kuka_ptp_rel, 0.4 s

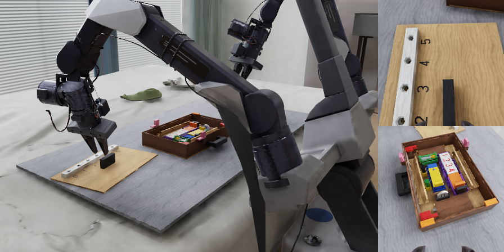R joints 30 90 -50 6 8 -43, 296 -142 179, 18 47 -87, 93 -36 -1, 31. L joints 12 123 -97 38 -28 91, 426 348 76, 6 -37 -92, -99 -17 0, 29. Camera -256 941 436, 54 -78 -32, -82 -57 0

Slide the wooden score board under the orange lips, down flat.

R: GRIP(31.4)
L: PTP_REL {A1 -2.84, A2 2.76, A3 2.80, A4 -7.29, A5 1.00, A6 -2.04}
L: GRIP(27.5)
